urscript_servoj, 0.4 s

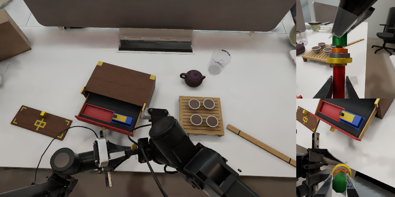R joints 46 90 83 -46 -9 40, 270 16 202, 30 52 -80, 24 -85 -47, 20. L joints -21 93 18 74 52 2, 260 58 139, 27 -96 -3, -96 -27 1, 16. Camera 154 -3 750, 44 2 -90, 5 -100 0
servoj([0.8074, 1.5689, 1.4447, -0.7999, -0.1515, 0.6978]) # right
rq_move(198) # right
servoj([-0.3714, 1.6235, 0.3121, 1.2922, 0.9070, 0.0284]) # left
rq_move(209) # left

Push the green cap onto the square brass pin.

servoj([0.8186, 1.5738, 1.4215, -0.7706, -0.1418, 0.7155]) # right
rq_move(255) # right
servoj([-0.3715, 1.6215, 0.3130, 1.2930, 0.9094, 0.0285]) # left
rq_move(255) # left
